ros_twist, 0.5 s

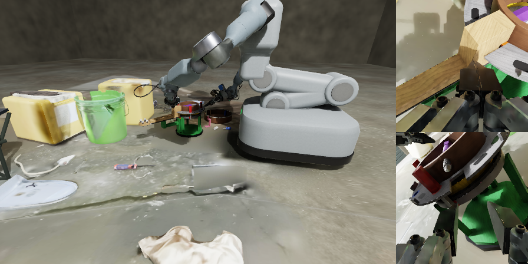R 305 -190 175, 60 76 -23, 57 -61 -55, 32. L 472 73 224, 21 -74 -64, -96 -29 2, 0. Camera 43 1275 603, 20 -89 -40, -98 -22 0

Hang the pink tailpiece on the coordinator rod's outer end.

right_twist: {linear: {x: -0.081, y: -0.076, z: -0.125}, angular: {x: -0.99, y: -0.35, z: 0.03}}
right_gripper: {position: 0.060}
left_twist: {linear: {x: 0.000, y: 0.002, z: 0.000}, angular: {x: 0.00, y: 0.00, z: 0.00}}
left_gripper: {position: 0.000}
